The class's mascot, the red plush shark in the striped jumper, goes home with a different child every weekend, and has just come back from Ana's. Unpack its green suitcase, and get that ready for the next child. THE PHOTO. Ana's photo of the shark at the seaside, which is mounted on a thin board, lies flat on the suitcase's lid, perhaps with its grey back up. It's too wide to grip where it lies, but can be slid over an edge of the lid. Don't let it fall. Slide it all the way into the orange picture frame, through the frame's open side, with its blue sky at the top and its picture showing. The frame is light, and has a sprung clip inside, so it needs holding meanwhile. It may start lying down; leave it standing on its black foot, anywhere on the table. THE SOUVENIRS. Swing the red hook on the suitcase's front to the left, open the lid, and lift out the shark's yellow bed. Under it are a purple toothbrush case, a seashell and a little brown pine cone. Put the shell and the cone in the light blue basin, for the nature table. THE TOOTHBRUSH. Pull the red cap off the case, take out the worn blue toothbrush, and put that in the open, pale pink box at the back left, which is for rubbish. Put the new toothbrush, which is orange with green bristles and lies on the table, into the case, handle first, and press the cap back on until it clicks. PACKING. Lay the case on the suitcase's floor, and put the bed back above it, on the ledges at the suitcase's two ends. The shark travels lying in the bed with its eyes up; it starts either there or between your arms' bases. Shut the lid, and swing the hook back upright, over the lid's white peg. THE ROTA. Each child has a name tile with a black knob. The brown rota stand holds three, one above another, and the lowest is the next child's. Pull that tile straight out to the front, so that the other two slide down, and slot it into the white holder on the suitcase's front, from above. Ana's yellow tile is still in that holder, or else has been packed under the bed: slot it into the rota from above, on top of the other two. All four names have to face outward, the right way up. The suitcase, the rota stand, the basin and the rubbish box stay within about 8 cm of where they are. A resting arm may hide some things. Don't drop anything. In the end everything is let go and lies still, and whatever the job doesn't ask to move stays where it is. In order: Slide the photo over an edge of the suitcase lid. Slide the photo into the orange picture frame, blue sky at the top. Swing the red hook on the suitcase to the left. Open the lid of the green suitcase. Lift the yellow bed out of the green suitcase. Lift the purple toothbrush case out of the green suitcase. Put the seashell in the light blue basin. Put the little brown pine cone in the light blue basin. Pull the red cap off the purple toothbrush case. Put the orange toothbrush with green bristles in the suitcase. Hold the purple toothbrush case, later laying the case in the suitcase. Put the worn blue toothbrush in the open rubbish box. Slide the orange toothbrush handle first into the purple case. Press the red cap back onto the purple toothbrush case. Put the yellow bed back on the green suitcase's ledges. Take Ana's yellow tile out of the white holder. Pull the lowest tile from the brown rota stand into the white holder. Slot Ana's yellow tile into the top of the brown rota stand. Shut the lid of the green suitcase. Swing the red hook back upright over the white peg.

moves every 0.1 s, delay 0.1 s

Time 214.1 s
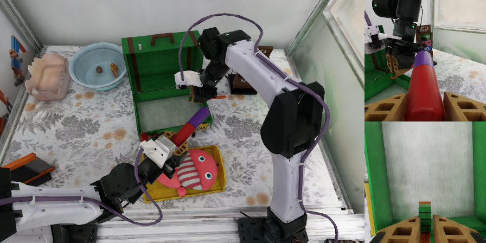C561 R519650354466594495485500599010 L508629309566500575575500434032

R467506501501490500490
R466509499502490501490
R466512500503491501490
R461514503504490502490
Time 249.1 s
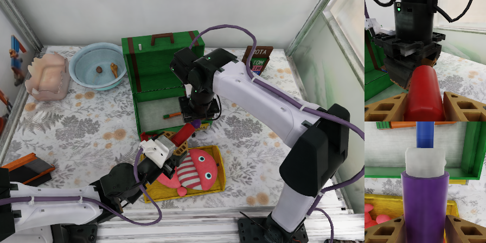C561 R519643330498600509597500524033 L508629309566500575575500434032

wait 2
R501494504503494500490 L492511494496500503490
R503490508505488500490 L485522487491500506490
R504487510507485500490 L480527484489500508490
R505485513509481500490 L478520498486496506490
R505485515510477500490 L478516516483492505490
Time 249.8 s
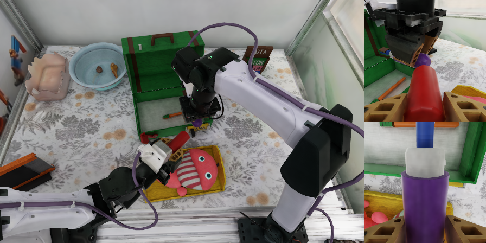C561 R520642331497599510594500533033 L504636306566510575575500434032

R506486515511473499490 L474519526479489506490
R505488517512472499490 L472519531477488507490
R504490517512471498490 L472513524476490506490
R503493515512470498490 L471511517475491506490
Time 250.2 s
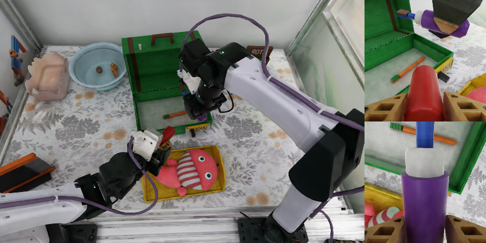C561 R522637334493598516584497555033 L494642315552530580584495447032

R503495514511470498490 L469507510474492506490
R502496513511470498490 L467505506474493506490
R501494515512471499490 L467504501473493506490
R500494514511471499490 L467504497473493506490
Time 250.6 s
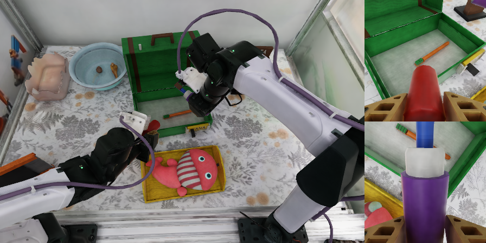C561 R524634337490597522565490575033 L483644321539551577591490460032

R500493514511472499490 L469505492472493506490
R500493514511472499490 L470506489472493505490
R500494513512472499490 L471505486473493505490
R500494513512472499490 L472507484473493505490
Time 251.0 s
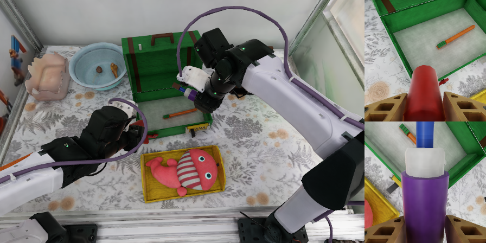C561 R526632340485595526543482588033 L473644323527571565596487474032

R499493513512472499490 L473510481472493505490
R499493514512472500490 L474513479472493505490
R499493513512472500490 L475514476472493505490
R499493513513472500490 L477514474472493505490
